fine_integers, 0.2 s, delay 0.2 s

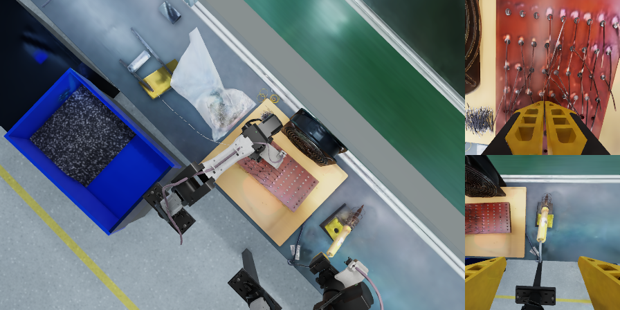R 278 -267 298, 46 3 -89, 3 -100 -1, 94. L 395 135 63, 1 -29 -96, -98 -17 4, 0. Camera 254 151 1415, 4 4 -100, 71 -71 0
27846,-26680,29848,-30308,-471,-7388,9399,39483,13514,6311,22334,-18698,2887,30

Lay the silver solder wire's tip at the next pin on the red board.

27853,-26680,29862,-30305,-466,-7400,9400,40365,13517,6990,23426,-17736,3170,0
